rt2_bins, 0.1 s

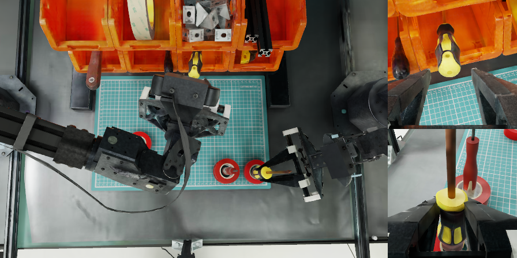R -150 -173 96, -24 91 -34, 97 25 0, 20. L 21 -15 197, 84 -20 -51, -23 -97 -1, 39. Camera -146 -6 678, 16 -2 -99, -2 -100 2

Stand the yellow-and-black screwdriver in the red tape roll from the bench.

0 128 128 127 128 128 128 255 136 126 124 128 128 128 81
